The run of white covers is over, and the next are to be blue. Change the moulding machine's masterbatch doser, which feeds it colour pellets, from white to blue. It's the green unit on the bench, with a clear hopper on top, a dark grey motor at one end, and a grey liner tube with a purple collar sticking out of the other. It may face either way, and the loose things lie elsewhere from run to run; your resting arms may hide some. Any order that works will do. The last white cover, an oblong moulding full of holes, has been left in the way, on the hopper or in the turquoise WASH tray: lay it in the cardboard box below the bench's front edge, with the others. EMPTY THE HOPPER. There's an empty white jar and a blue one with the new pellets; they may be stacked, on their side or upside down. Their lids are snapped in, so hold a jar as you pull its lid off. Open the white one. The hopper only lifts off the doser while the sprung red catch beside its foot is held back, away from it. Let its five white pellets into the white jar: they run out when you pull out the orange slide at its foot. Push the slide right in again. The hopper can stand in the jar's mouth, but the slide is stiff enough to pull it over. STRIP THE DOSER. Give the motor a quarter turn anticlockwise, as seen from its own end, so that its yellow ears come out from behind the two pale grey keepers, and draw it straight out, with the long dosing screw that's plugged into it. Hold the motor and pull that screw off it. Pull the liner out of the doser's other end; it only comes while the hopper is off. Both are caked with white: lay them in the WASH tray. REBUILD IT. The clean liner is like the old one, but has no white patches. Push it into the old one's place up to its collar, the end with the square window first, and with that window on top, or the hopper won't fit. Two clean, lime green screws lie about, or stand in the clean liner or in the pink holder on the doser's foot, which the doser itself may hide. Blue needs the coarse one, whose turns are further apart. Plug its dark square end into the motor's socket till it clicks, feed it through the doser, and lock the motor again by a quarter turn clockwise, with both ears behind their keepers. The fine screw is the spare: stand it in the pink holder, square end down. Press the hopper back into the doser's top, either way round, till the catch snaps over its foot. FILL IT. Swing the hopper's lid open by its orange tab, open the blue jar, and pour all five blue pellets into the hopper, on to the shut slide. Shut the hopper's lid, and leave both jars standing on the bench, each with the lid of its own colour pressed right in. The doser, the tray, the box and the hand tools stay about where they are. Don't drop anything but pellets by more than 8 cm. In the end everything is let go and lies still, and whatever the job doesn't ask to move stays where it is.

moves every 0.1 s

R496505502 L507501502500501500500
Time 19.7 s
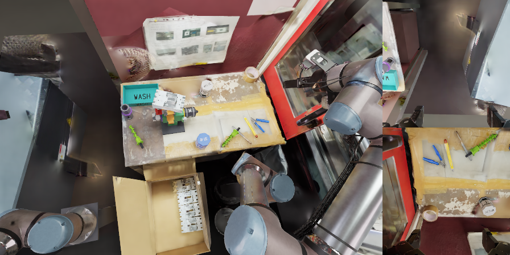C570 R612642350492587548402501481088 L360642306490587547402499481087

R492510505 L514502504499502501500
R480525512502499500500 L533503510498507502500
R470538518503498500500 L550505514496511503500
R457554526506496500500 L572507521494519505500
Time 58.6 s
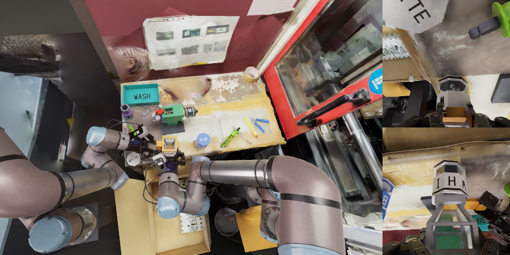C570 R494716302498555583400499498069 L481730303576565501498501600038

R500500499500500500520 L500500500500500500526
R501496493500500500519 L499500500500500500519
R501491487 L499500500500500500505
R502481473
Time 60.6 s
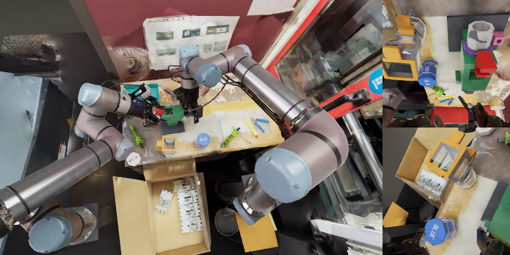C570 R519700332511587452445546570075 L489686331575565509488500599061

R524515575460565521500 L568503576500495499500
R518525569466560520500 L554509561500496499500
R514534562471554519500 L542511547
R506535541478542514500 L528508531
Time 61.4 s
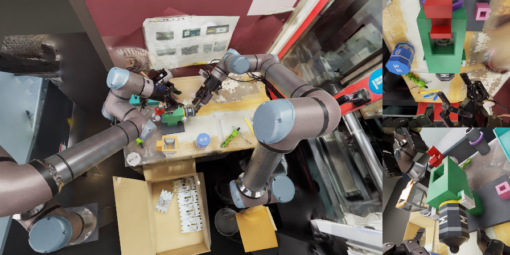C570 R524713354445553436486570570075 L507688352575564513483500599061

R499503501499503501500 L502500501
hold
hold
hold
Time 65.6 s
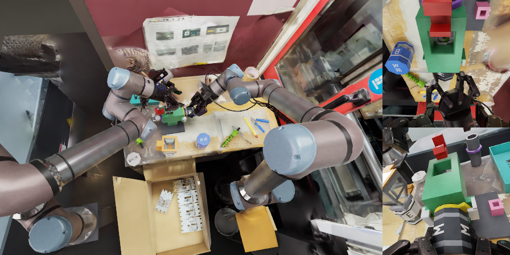C570 R517719349437570466482530594052 L508688352575564513483500599061

R500496501535501505490
R500496501535501505490
R500496501535501506490
R500496501534501506490
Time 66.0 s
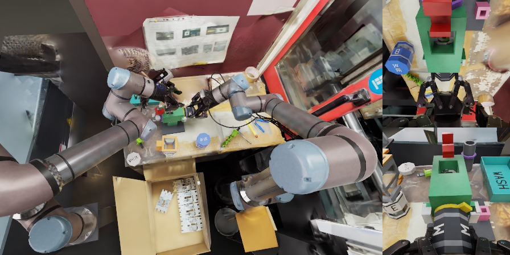C570 R517719349434574487483501598051 L508688352575564513483500599061

R500496501534501506490
R500496501534500506490
R500496500534500506490
R500496500534500506490
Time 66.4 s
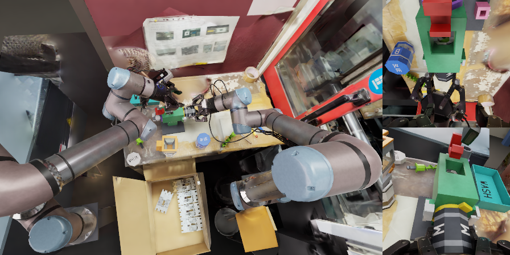C570 R517719350430571508484473595052 L508688352575564513483500599061

R500496500533500506490
R500497501530500505490
R500498501527500505490
R500498502523500504490
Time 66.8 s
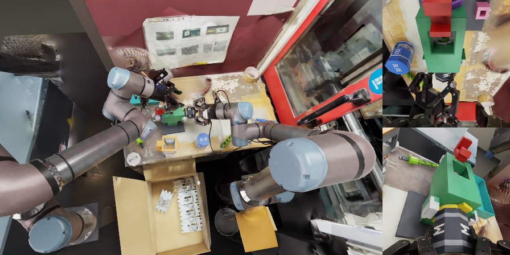C570 R517718350427564524485451586052 L508688352575564513483500599061

R500499502519500504490
R500499502514500503490
R500500503511500502490
R500500502507500501490
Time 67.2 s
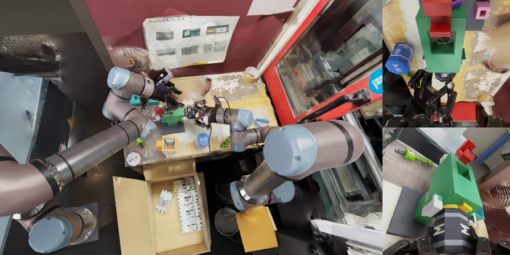C570 R517718350426558534487438577051 L508688352575564513483500599061

R500500502505500501490
hold
hold
hold
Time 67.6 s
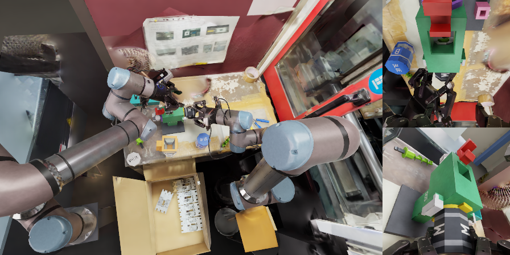C570 R517718350425556535487436575051 L508688352575564513483500599061

hold
hold
hold
hold
R505499502 L500497505500500500492
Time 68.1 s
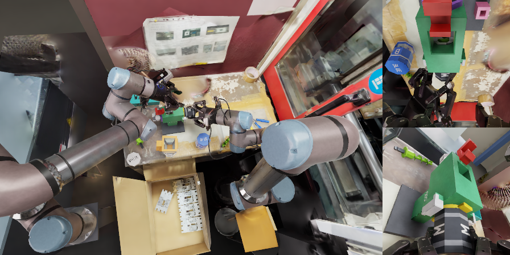C570 R517719351425556535487435575051 L508688352575564513483500599061

R510499503 L501495509500500499492
R516499504 L501487522499499496492
R520499504 L501480534498499494490
R531499505 L504476544498498491500
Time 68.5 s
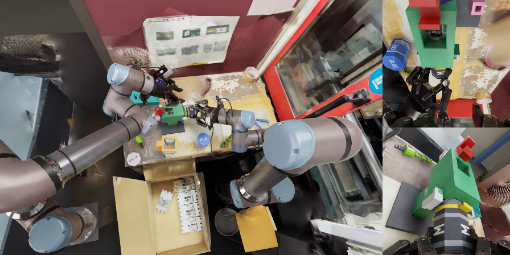C570 R519719351425556535487435575052 L508686356577563513483501598052

R540499507 L507474551497498490500
R550500508 L511482543498498491500
R556500509 L513490534498499493500
R559500510 L511496521499499496500
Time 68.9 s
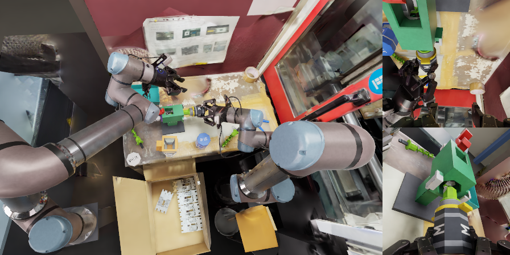C570 R531719353425556535487436575051 L511680367581557513481504598051

R561499510 L508499512
R562499510 L505500506
R562499510 L502500503
R555499509
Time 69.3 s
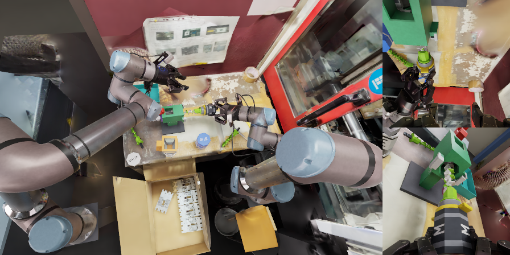C570 R546719356425556535487436575051 L512680369582556513481505598051

R548499508
R533499505
R521499503
R511491503502500499490
